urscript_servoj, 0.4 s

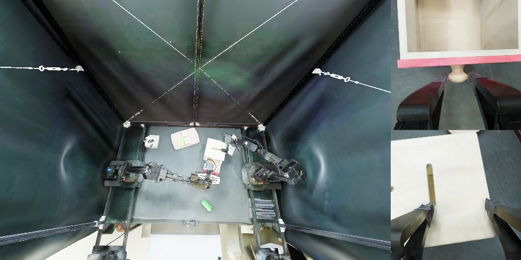R joints -54 -20 54 57 28 -79, 202 -207 121, 22 66 -72, 95 -31 1, 60. L joints -10 46 -33 32 69 -102, -7 -122 58, 45 -27 -85, -19 -96 20, 24. Camera -218 15 1241, 44 -2 -90, 2 -100 3
servoj([-0.9445, -0.3577, 0.9501, 0.9867, 0.4959, -1.3751]) # right
rq_move(0) # right
servoj([-0.1780, 0.7958, -0.5697, 0.5584, 1.2000, -1.7875]) # left
rq_move(151) # left

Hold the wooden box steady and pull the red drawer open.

servoj([-0.9327, -0.3428, 0.9672, 0.9594, 0.4946, -1.3648]) # right
servoj([-0.1942, 0.7864, -0.5596, 0.5567, 1.1992, -1.7930]) # left
rq_move(180) # left
